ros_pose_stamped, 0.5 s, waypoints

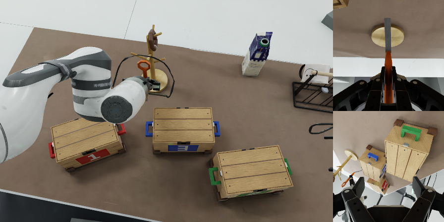R 407 -396 261, 13 69 -71, -87 -27 -42, 84. L 612 171 172, 72 3 -69, -4 100 0, 15. Camera 147 0 880, 44 9 -89, 19 -98 -1
right_pose: {position: {x: 0.4069, y: -0.3964, z: 0.2605}, orientation: {x: -0.786, y: 0.490, z: 0.139, w: 0.351}}
right_gripper: {position: 0.0839}
left_pose: {position: {x: 0.6119, y: 0.1711, z: 0.1721}, orientation: {x: -0.018, y: 0.919, z: 0.008, w: 0.394}}
left_gripper: {position: 0.0145}

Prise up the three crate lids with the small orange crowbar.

right_pose: {position: {x: 0.4070, y: -0.3963, z: 0.2605}, orientation: {x: -0.785, y: 0.490, z: 0.139, w: 0.351}}
right_gripper: {position: 0.0845}
left_pose: {position: {x: 0.5399, y: 0.1370, z: 0.2389}, orientation: {x: -0.189, y: 0.911, z: 0.063, w: 0.360}}
left_gripper: {position: 0.0001}
